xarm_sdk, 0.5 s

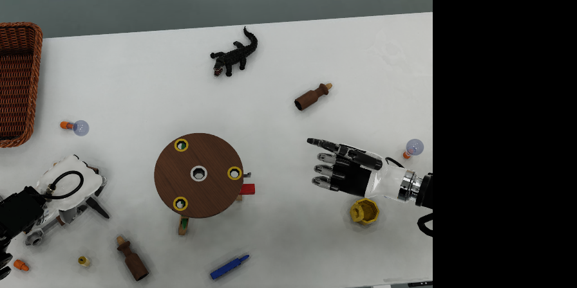R 392 -183 181, 54 55 64, 54 36 -76, 30, tips -66 117 167, -74 171 184, -68 118 134, -87 121 123, -107 124 112. L 372 229 19, -12 -15 -98, 75 -66 1, 26, tips 29 116 189, 31 178 200, 38 127 148, 59 132 142, 80 136 135. Camera 102 10 931, 37 -3 -93, -9 -100 0
right.set_servo_cartesian([391.9, -183.0, 181.1, -50.2, -6.1, -49.1])
right.set_gripper_position(273)
right.move_thumb(-66.0, 117.1, 167.4)
right.move_index(-74.1, 170.7, 184.4)
right.move_middle(-67.8, 117.6, 134.5)
right.move_ring(-87.4, 120.5, 123.1)
right.move_little(-107.0, 123.7, 112.3)
left.set_servo_cartesian([371.8, 228.9, 19.3, 179.4, 11.1, 48.6])
left.set_gripper_position(239)
left.move_thumb(29.1, 115.6, 189.0)
left.move_index(31.2, 178.0, 199.8)
left.move_middle(37.7, 127.0, 148.3)
left.move_ring(59.1, 131.7, 141.6)
left.move_little(80.5, 135.5, 135.3)

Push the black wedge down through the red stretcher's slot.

right.set_servo_cartesian([391.7, -183.0, 180.9, -50.3, -6.1, -49.1])
right.set_gripper_position(320)
right.move_thumb(-65.9, 117.6, 167.1)
right.move_index(-74.1, 170.1, 184.4)
left.set_servo_cartesian([371.9, 229.2, 11.0, 179.5, 11.2, 48.5])
left.set_gripper_position(144)
left.move_thumb(29.1, 115.9, 189.0)
left.move_index(31.3, 175.6, 199.6)
left.move_middle(37.6, 126.9, 148.2)
